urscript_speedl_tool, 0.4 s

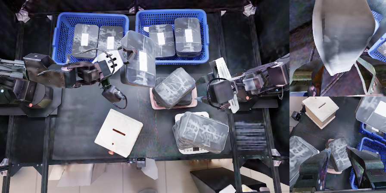R 161 597 133, -69 72 -3, -33 -27 91, 30. L -47 602 261, 64 58 50, -67 75 -1, 49. Camera 952, 1 98 20, 100 -1 0

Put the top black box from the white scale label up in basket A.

speedl(in_tool([-0.015, -0.011, 0.001, 0.08, -0.04, -0.07]), a=5) # right
rq_move(127) # right
speedl(in_tool([-0.023, 0.009, 0.049, -0.03, 0.00, 0.01]), a=5) # left
rq_move(229) # left
